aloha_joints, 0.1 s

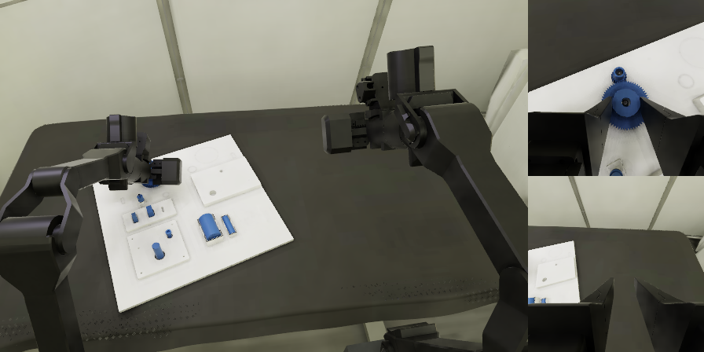R joints 0 69 73 -45 0 0, 347 -253 271, 76 -1 -65, -1 -100 0, 24. L joints -6 120 81 -13 2 3, 524 188 35, 61 -10 -79, -17 -99 0, 31. Camera -119 0 707, 66 -10 -75, -15 -99 0
[-0.105, 2.096, 1.411, -0.220, 0.037, 0.052, 0.36, -0.007, 1.201, 1.270, -0.778, 0.001, 0.001, 0.28]

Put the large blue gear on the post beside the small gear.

[-0.106, 2.103, 1.412, -0.219, 0.032, 0.045, 0.31, -0.007, 1.201, 1.270, -0.778, 0.001, 0.001, 0.28]
